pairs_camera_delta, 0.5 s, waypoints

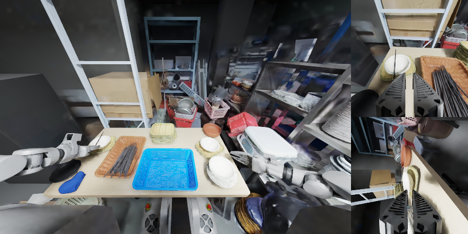R 398 258 683, -63 -9 77, 23 93 29, 14. L -554 209 686, -7 16 99, 100 -3 7, 24. Base. Camera 683, 0 -84 -55

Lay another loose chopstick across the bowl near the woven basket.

R: position x=+0 y=+0 z=+0 rotation rx=-0.5 ry=-0.4 rz=-0.4 grip=+2 | L: position x=+42 y=+25 z=-39 grip=+1 | base forward=+0 left=+0 turn_left=+0.0
